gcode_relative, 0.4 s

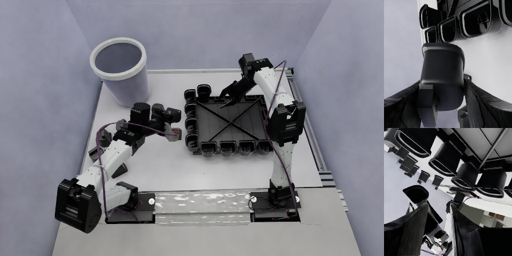R 391 -89 190, -2 58 -81, -70 -59 -40, 30. L 312 139 197, 54 -68 -49, -62 7 -78, 49. Camera -169 45 960, 49 0 -87, -2 -100 -1

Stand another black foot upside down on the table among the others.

T1 G91 G1 X71.7 Y7.7 Z-18.4 A-17.0 B-22.9 C13.9 S30.5
T2 G91 G1 X4.0 Y76.7 Z-31.0 A11.6 B20.3 C22.3 S5.9
